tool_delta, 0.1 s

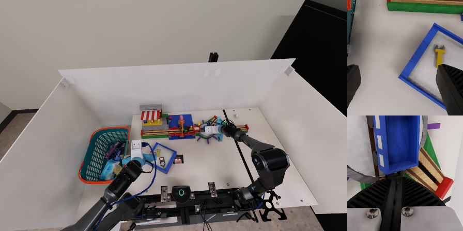R 289 807 516, -3 82 57, -5 -57 82, 0. L -182 710 280, -6 80 59, 100 0 10, 85. Camera 866, -1 79 62, 100 1 0

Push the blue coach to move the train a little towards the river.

R500500500 L488530523497495504494
